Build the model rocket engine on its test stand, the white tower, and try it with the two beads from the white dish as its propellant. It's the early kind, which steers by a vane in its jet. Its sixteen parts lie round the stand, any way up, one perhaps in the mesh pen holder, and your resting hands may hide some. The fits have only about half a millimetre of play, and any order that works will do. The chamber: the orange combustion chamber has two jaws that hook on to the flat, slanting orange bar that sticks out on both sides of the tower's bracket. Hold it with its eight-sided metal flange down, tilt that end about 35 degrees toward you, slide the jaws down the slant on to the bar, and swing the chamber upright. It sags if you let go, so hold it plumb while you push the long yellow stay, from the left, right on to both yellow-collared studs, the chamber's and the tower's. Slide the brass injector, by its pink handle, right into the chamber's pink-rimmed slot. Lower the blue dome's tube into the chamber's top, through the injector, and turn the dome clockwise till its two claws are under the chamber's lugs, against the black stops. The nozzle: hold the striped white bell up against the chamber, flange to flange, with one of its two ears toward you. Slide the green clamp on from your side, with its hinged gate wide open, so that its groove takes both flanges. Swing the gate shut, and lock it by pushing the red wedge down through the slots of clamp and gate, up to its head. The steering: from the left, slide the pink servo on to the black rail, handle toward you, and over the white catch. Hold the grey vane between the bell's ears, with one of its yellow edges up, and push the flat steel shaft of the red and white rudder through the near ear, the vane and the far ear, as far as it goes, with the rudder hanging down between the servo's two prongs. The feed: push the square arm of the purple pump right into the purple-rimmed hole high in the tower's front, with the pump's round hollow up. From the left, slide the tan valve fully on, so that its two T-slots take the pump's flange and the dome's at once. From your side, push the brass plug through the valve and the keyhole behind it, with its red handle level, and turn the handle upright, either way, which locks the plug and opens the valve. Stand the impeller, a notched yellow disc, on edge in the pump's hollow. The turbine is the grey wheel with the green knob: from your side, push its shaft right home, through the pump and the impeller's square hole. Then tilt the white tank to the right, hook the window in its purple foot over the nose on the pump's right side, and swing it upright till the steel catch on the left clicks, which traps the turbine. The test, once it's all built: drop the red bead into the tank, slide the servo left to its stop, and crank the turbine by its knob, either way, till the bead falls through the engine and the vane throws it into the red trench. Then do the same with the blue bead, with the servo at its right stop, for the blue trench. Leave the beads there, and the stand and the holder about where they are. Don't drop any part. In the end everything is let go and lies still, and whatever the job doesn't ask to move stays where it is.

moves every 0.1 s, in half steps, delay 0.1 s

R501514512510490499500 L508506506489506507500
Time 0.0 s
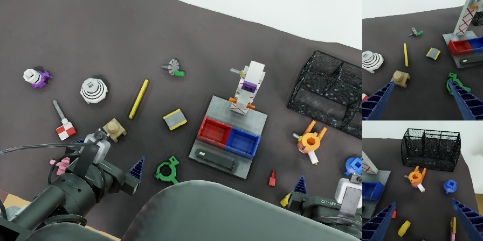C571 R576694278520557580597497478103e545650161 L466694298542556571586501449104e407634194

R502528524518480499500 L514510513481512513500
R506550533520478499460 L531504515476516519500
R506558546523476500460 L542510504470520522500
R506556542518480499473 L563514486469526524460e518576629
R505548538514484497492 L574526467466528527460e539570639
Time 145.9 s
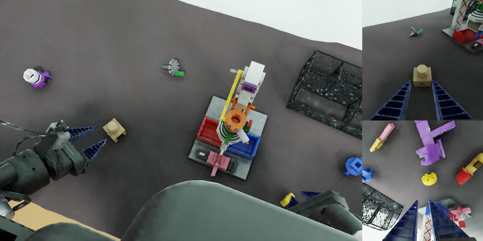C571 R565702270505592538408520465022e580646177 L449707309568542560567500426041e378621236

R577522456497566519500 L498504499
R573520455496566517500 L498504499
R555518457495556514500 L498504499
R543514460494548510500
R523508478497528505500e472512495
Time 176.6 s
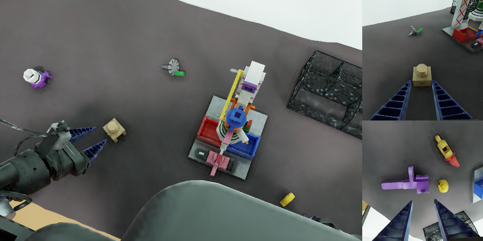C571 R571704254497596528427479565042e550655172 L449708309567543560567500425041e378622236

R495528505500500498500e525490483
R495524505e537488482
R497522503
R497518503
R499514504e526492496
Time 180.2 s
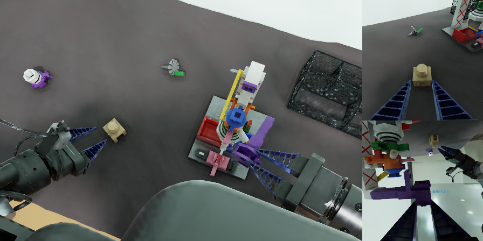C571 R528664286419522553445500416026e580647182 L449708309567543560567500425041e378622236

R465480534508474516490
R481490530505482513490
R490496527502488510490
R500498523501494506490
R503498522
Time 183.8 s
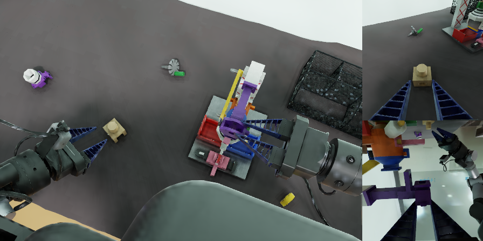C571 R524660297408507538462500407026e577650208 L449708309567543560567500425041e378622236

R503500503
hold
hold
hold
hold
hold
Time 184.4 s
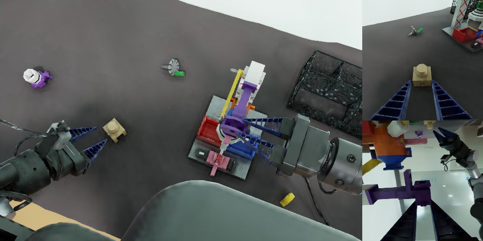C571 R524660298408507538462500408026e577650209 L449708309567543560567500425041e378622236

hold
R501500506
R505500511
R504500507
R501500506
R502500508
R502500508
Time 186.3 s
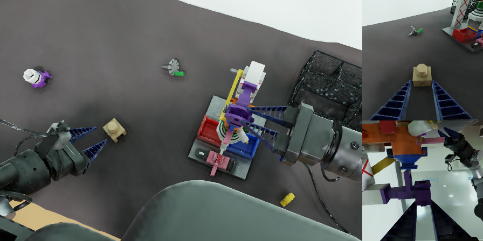C571 R526660304408507538461500408026e578648215 L449708309567543560567500425041e378622236

R504500509
R504500507
R504500509
R505500513
R504500507
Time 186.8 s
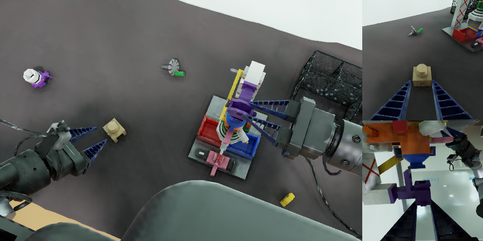C571 R528660307408507538462500408026e578647219 L449708309567543560567500425041e378622236

R504500507
R504500509
R502500508
hold
hold
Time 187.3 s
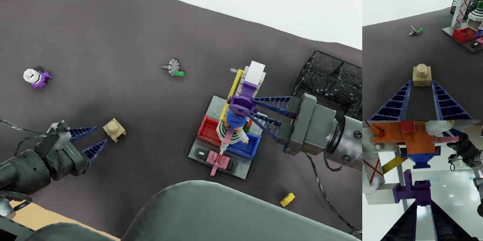C571 R528660309408507538462500408026e578646221 L449708309567543560567500425041e378622236

hold
L511506510
L521512519
L521512517
L516510513
L511510512
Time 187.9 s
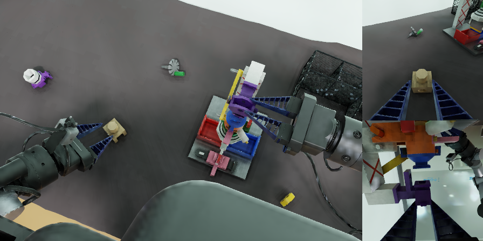C571 R528660309408507538462500408026e578646221 L453709312567543560567500426041e380625238

L511508510
L508508506
L508508506
L508508506
L508506506
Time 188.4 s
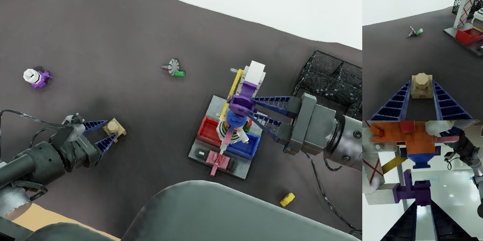C571 R528660309408507538462500408026e578646221 L455711315567543560567500425041e381628239

L505506505
L503504503500500500471
L500504500500500500471
L500502500500500500484
L500502500500500500491
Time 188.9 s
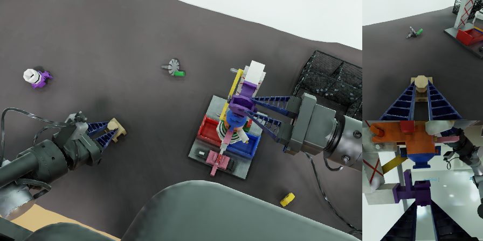C571 R528660309408507538462500408026e578646221 L456712316567542560567500425022e382629240

L500502500500500500490
L500502498500500500490
hold
R502500500500500500514 L500486498
R502500500500500500509 L500472498
L500452502499498496490
R500500494 L502442501497496495490
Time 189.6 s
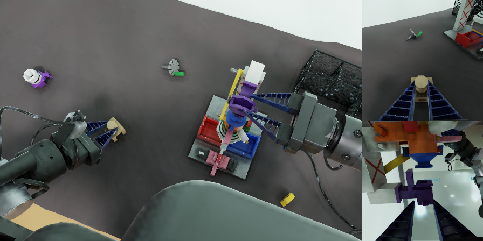C571 R529660309408507539461500408035e578646221 L456708316567542561567499426022e381627239

R512500489 L519438503486490477490
R525500483 L534434506475482459490
R542500477496502501500 L556436509471480450490
R551500473494502501500 L571438511468480446490
R565514455484512504500 L585440509467482444490
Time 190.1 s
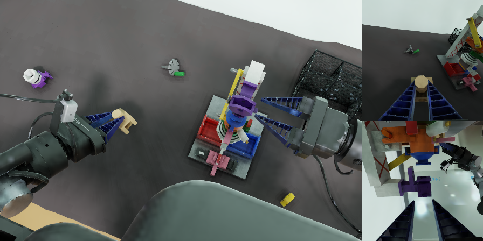C571 R535659307408507540460499408034e580645217 L465692317570533563571463440022e379624238

R574528442473524507500 L589444508467482444490e532552488
R573550422467532508500 L593448507465486445490e541560490
R569556414468534510500 L594450511465488443490
R560562412469534514500e469514378 L595454509467490444490
R552560421471534516500e458510393 L596460503465492445490
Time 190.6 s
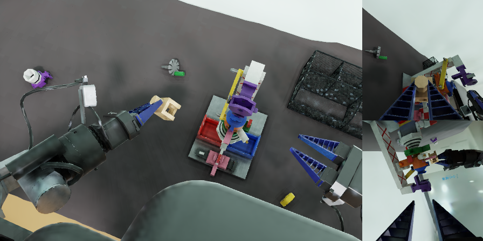C571 R554669290421512560439474425034e582647192 L488679320574516566545416470022e388637237

R538548437475530515500 L582472500469494452490
R530538447479526514500 L571478496475496459490
R516524465485522512500 L554486494479498468490
R507516478486518512500 L546490494483500473490
R499504488493508506500 L535496493487500481490
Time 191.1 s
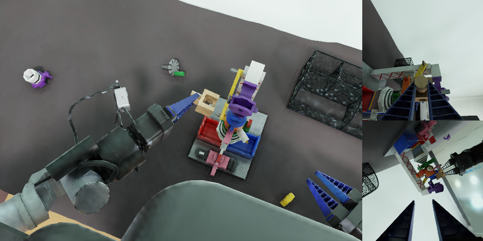C571 R563680278438517576427452452034e574648172 L508672319575503567506400497022e401649239

R498500492 L529500491491500488490
R497500497 L523500492496500493490
R497500497 L521500493
R497500497 L511500495e515510486
R497500497 L503500497e507504488
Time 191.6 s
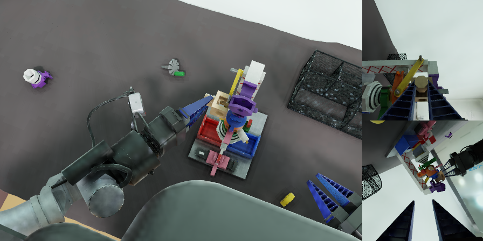C571 R563680277439518577427451453034e573647170 L514672317575500566500400500022e405651239

R497500497
R497500497
R497502497
R497502497
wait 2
L504500499
L507500496
L507500496
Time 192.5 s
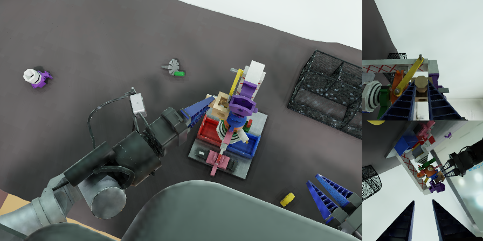C571 R563680277438518577427451453034e573647170 L514672317575501566500400500022e406652238

L505500497
L506500499
L508500498e511506487
L504500499e510506489
hold
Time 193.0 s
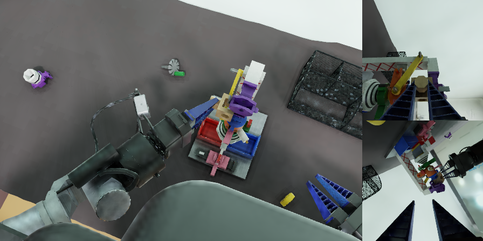C571 R563680277438518577427451452034e573647170 L516672316575500566500400500022e408653236

hold
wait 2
L507502496e511506487
L513502495500498500490e518508483
L513502495
L513500493
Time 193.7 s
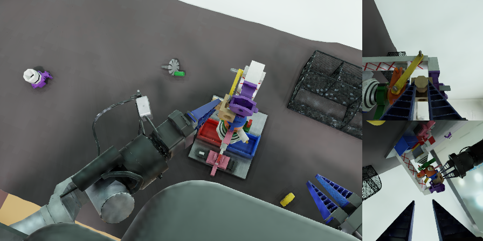C571 R563680277438518577427451452034e573647170 L518672315574500567500400500022e411655233

L509500496
L509500496
L511500495
L511500495
L511502495
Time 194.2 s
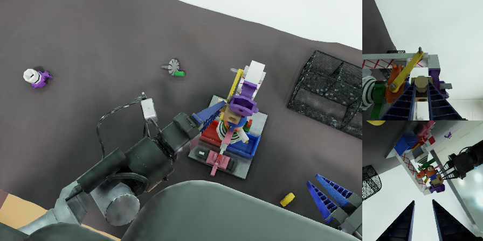C571 R563680277438518577427451452034e573647170 L520672315574500567500400500022e413655232

L511502495
L507500496
L503500497
hold
hold
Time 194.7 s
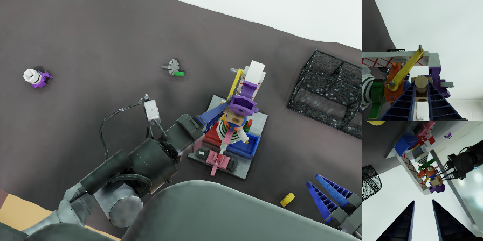C571 R563680277438518577427451452034e573647170 L522672314574500567500400500022e415656231

R471502501492488500500 L501500498500500500514
R442504500486478502500 L501500498500500500509
R414508493475466498490
R395520483463460493490 L500500498
R393526469457460486495 L489500488
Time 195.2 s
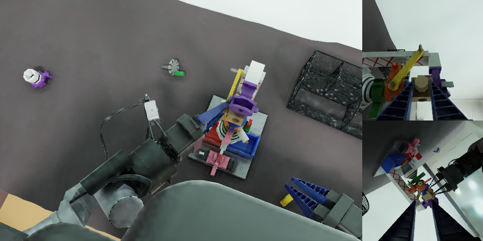C571 R549683275425529560436442449028e578645173 L522672314574501567500400501031e414656230

R396536454452460481500 L478498479
R413544444448466474500e542482545 L466502473495500503500
R427548440448472468500e532490554 L459504469487502505500
R448550441449480463500 L447516501468502510531
R467554442450486459500 L438526532450502515531
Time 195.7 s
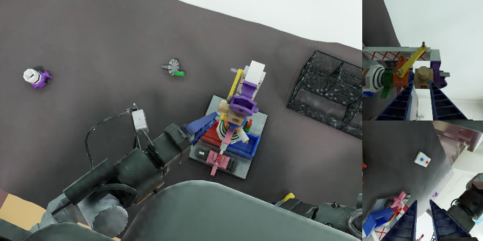C571 R527696261426566513435434464025e589640184 L514674308575510566504401510037e410653226

R490554451457492453500 L428530574442498517518
R504552460460498448500 L426544597439496522500e517526591
R526542479470506446500 L430546615442492523500e497520651
R545532497477512444500 L439548619447492526500
R553516515489516449500 L452554613447490526500
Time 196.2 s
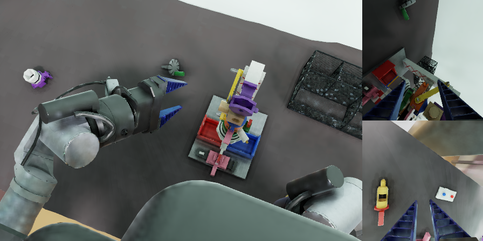C571 R530711251465592483408462488025e590641203 L497687328568556548519423561061e415655239

R555502529499518455500 L456554612449488525500
R552492532504518466500 L466552595454488524500
R542486535508514475500 L472550585460486522500
R535488530510512481500e513480526 L486546559468490521500
R525488525509510485500e512480524 L492538541473490517500
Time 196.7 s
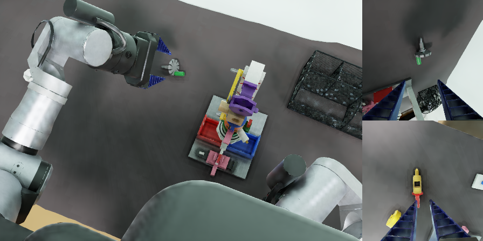C571 R543711258495599486400495504025e588641213 L488701352548584524524461589061e425647276

R518502512504506491500 L500532523479492514500
R504516501 L504528516484494510500
R500512498 L508526506491496506500
L507522504
L504512501
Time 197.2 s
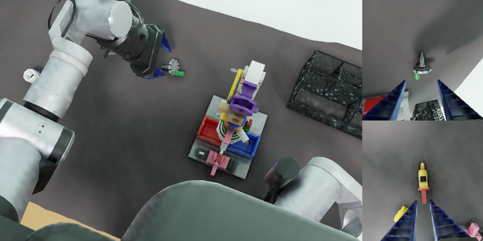C571 R546712259500599488400501508025e589639215 L489709357538591514522476595061e435639288

hold
hold
hold
R498510500
R498520500
R500520498
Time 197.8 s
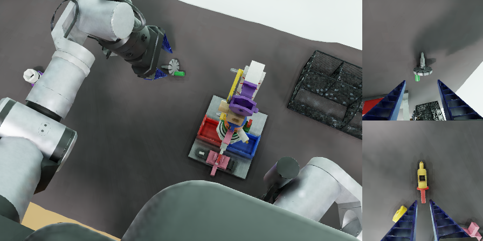C571 R546713260500599489400500508025e589640215 L489710357538591514522476595061e436639288

R500516498
R501514496
R501514496
R501508498
R500508498
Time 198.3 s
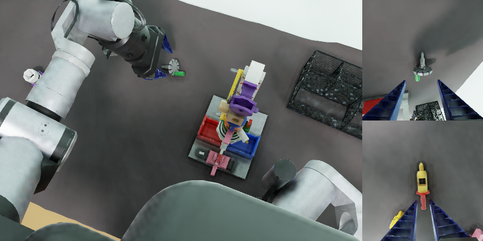C571 R546717259500599489400501508025e588641214 L489710357538591514522476595061e436639288

R500512498
R501512496
R501506498500500500474
R501502498500500500474
R501502498500500498489
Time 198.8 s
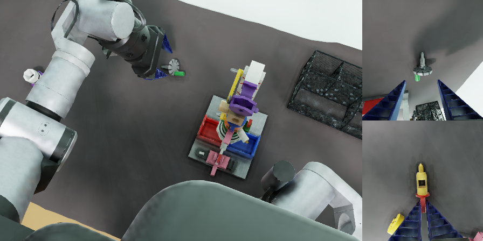C571 R546719259499599489400500508009e588641213 L489710357538591514522476595061e436639288

R501502498500500498492
R501502498500500500492
R501502498500500500492
hold
R501492498
R501482498
R504472499
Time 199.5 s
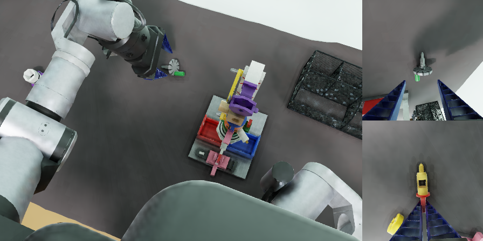C571 R545718259500599489400500507008e588641213 L489710357538591514522476595061e436639288

R505468503
R503480503
R503494503
R504498501
R504498501
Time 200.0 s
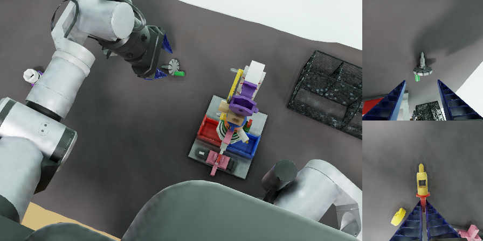C571 R546713259500599489400500507008e589640214 L489710357538591514522476595061e436639288

R504498501
R504498501
R504498501
hold
R500500500e500500500
R498500499500498500492e500500500
R496500499499494502492e498502499
R491500498499492504492e497504497
R487502497500492506492e497504497
R481502497498488509492e495506497
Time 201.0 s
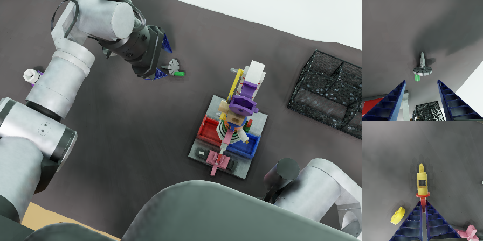C571 R545713259499599488400499503008e589640214 L489710357538591514522476595061e436639288

R479500497498484509492e493508498
R479500497499484511492e493508498
R477502498499482511492e493508496
R475500498499480513492e491510496
R470500497500478515492e490510494
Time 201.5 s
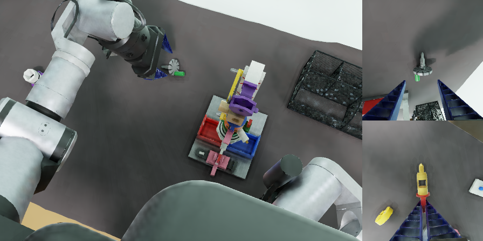C571 R540713258492599486401490487008e588642213 L489710357538591514522476595061e436639288

R471500499502478516492e490510494
R467498498502476516492e490510492
R467496498502476518492e488512495
R465494499503474520492e488512493
R467494498505474519492e488512493
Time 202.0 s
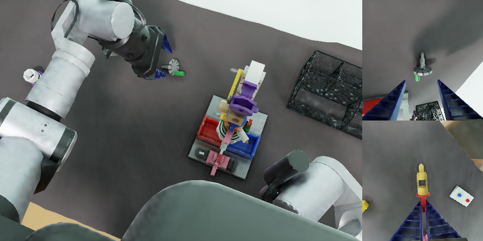C571 R532712258480597484411475462008e585644211 L489710357538591514522476595061e436639288

R463494501507472521492e486512493
R463492501507470521492e486512493
R463490501508472523492e486512493
R462488504510472524492e485512491
R464488505514472523492e485512489
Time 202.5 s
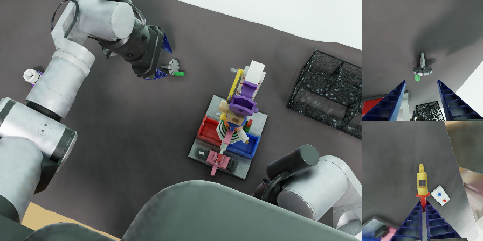C571 R523709258466593484430464438008e582647210 L489710357538591514522476595061e436639288

R462486505517472525492e485512489
R464484505517472527492e483512490
R465482509519472526492e483512490
R466482511521474526492e481512490
R466480511523474525492e481512488
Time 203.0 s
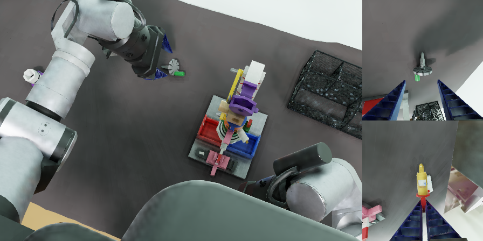C571 R514705259450586487460464416008e578650207 L489710357538591514522476595061e436639288

R470478512525476525492e482512488
R470476514529476526492e482512486
R473478515531478525492e482512486
R475476517531480525492e482510488
R478474518531482523492e482510488
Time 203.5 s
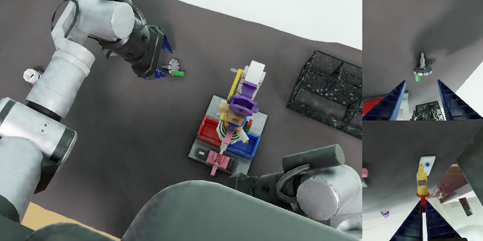C571 R507699263433574495489483402008e574653204 L489710357538591514522476595061e436639288

R480474519533484523492e481510488
R482474519536486522492e480510485
R486476520536488522492e482510484
R487474522538490519492e480508486
R492474525537492517492e480508486
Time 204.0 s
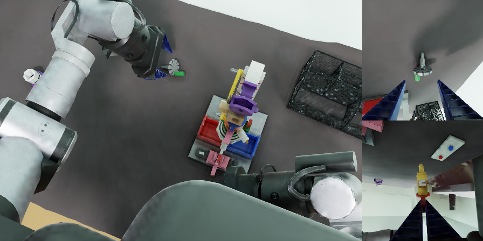C571 R502691268419558508506521402008e569655200 L489710357538591514522476595061e436639288

R493474522539494517492e481508488
R498476523539496515492e482508486
R500476523539498515492e482506488
R503476526538500513492e481506488
R506478523538500511492e481506488
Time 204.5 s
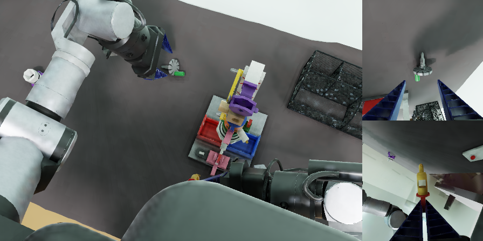C571 R502685274412542521506554416008e565657197 L489710357538591514522476595061e436639288

R508478523539502509492e482506488
R512480524537506507492e482504486
R512480522535506508492e482504488
R514482521534506506492e483504490
R516484521534508504492e483504490
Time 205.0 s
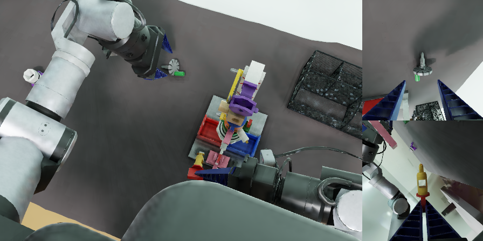C571 R505678280410525536500583444008e560658194 L489710357538591514522476595061e436639288

R518486520532510502492e482504488
R517488518530510503492e483504490
R518486516529510501492e485502489
R518488516527510499492e487502489
R518490516525510500492e487502491
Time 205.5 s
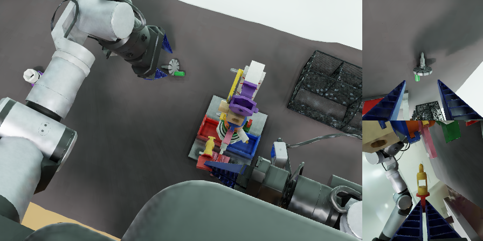C571 R509675284413513548497595468008e557659192 L489710357538591514522476595061e436639288

R518492514522510498492e485502491
R519494512520510499492e487502491
R517492510520510499492e487502491
R515496509516510498492e487502491
R514496507514510498492e490500492
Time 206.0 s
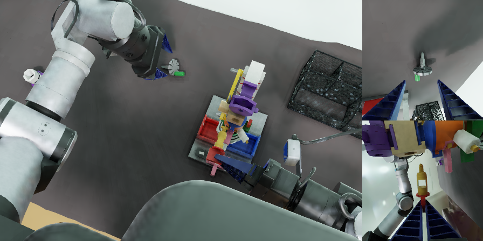C571 R514672287418504556497599489008e554659191 L489710357538591514522476595061e436639288

R512496507512508499492e492500494
R510498506510506499492e493500498
R507498504508506498492e493500498
R505500503504504499492e495500497
R503498503e498500500
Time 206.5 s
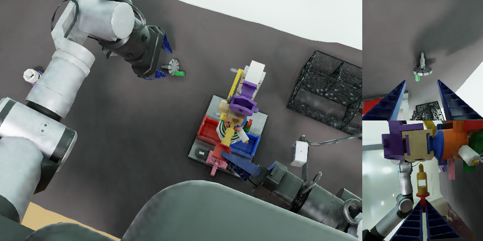C571 R517672288421500561499600499008e553659189 L489710357538591514522476595061e436639288

Re498500500
hold
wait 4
R503500505
R505500513
R508500516
